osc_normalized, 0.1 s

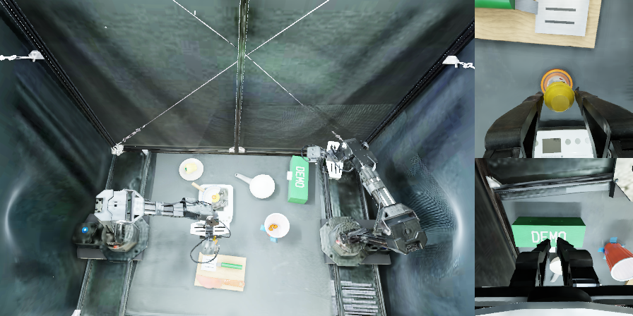R 256 -366 211, 1 10 -99, -99 11 0, 7. L -3 97 56, -27 -1 -96, -4 100 0, 32. Camera -206 16 1263, 43 -2 -90, 2 -100 3

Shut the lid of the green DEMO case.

[0.000, 0.000, 0.000, 0.000, 0.000, 0.000, 0.77, 0.000, 0.000, 0.000, 0.002, 0.003, -0.100, 1.00]
